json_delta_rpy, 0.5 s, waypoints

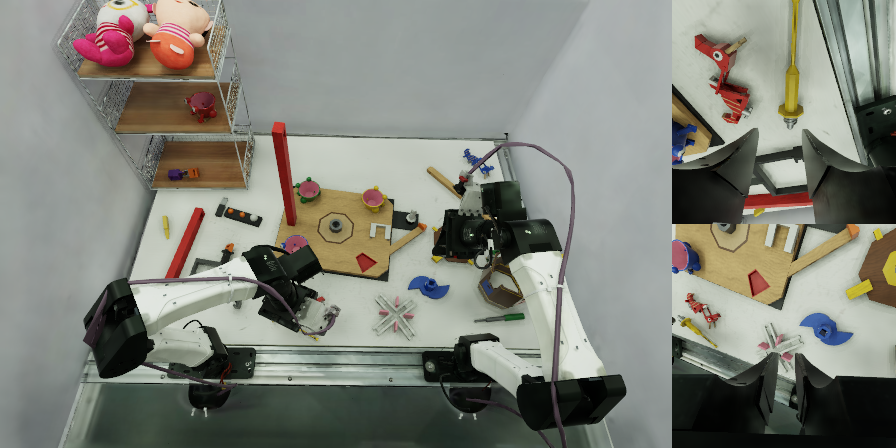R 217 -224 215, 47 36 -81, 19 -93 -30, 17. L 115 138 84, -6 -18 -98, -90 43 -2, 46. Camera -160 31 953, 51 -2 -86, 1 -100 3

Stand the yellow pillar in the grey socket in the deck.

{"right": {"position": {"x": 13.6, "y": -41.8, "z": 80.7}, "rotation": {"roll": -8.0, "pitch": -25.3, "yaw": 4.8}, "grip": 0.19}, "left": {"position": {"x": -4.7, "y": 8.8, "z": -5.5}, "rotation": {"roll": 2.6, "pitch": 0.5, "yaw": -1.3}, "grip": 0.53}}
